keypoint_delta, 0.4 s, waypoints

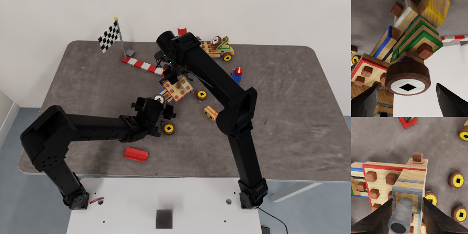R 21 647 585, 3 91 41, 80 -27 54, 32. L -63 707 506, 16 44 88, -97 -11 24, 64. Camera 836, 1 86 52, 100 -1 0

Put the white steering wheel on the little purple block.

R499500499523491514472509480 L496493482492503500501505499
